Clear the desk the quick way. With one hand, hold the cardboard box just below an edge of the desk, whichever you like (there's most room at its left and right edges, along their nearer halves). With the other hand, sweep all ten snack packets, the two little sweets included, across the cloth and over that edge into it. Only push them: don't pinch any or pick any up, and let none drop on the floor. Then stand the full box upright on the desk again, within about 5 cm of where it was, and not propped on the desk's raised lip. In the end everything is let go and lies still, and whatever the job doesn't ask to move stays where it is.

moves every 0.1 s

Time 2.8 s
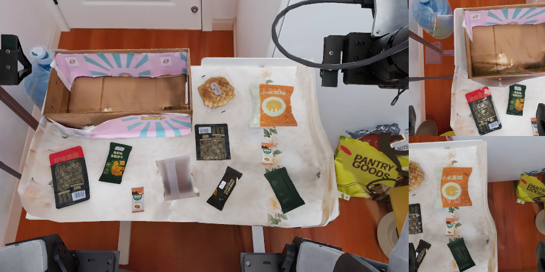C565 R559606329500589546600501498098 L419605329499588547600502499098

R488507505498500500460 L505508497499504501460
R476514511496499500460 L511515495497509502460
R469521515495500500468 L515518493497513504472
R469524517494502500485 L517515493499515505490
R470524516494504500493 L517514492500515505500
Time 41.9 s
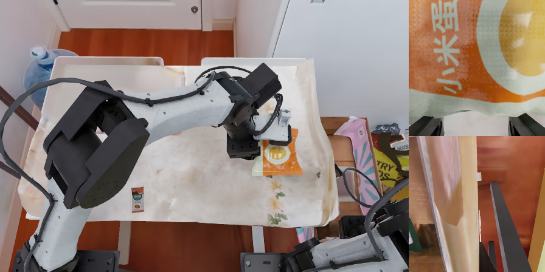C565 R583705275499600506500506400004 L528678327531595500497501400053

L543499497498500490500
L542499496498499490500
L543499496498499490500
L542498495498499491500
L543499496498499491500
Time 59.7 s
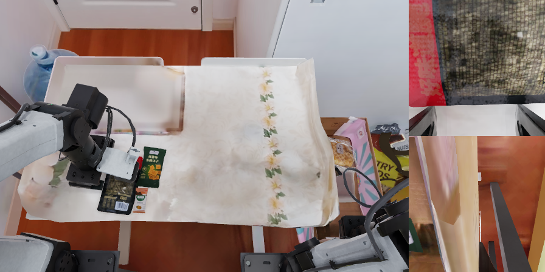C565 R583705275499600505500505400004 L442679311500600501488501401064

L538501494499488501500
L538500495499487500500
L539500496499488500500
L540500496499490500500
L540500497500492500500
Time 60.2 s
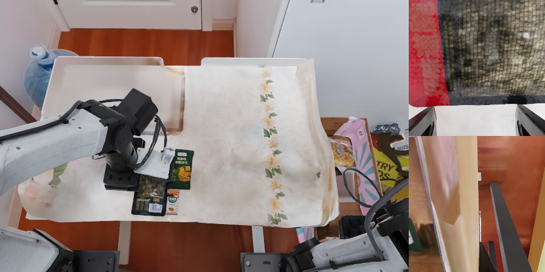C565 R583705275499600505500505400004 L461679310498600500496500400064

L540500497500492499500
L541500497499493499500
L540500497499493499500
L540500498499494499500
L540499498499494499500
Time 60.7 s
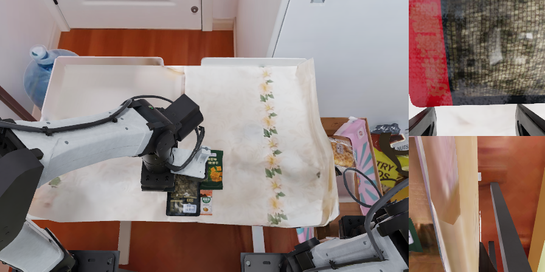C565 R583705275499600505500505400004 L479679310498600501499501400064

L540499499499494500500
L541499499500495498500
L540499499500495497500
L539499498499496496500
L540499499499497493500
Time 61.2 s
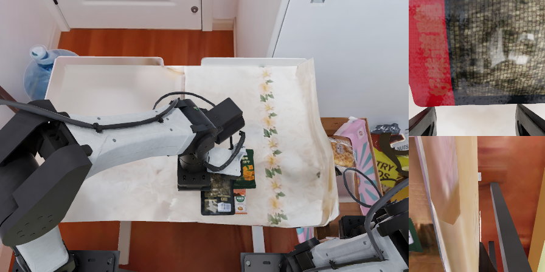C565 R583705275499600505500505400004 L497679310501600501502501400064

L541499499499497491500
L543499499499498489500
L544499499499498489500
L543499499498498489500
L542499499498498489500
